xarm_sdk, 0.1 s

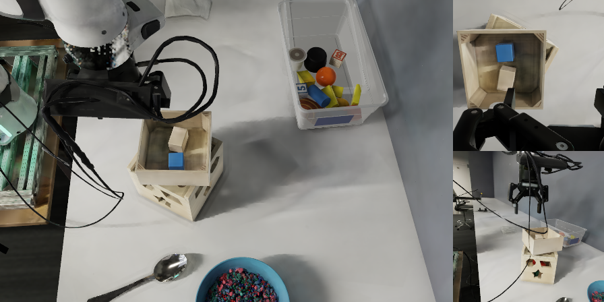R 394 -256 286, 0 -1 -100, -100 10 0, 87. Camera 530 -640 884, 3 46 -89, 100 -7 0
arm.set_servo_cartesian([393.6, -255.8, 285.9, 180.0, -0.4, -95.5])
arm.set_gripper_position(848)

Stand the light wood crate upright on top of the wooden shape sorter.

arm.set_servo_cartesian([395.0, -255.4, 284.8, 180.1, -0.1, -95.4])
arm.set_gripper_position(849)
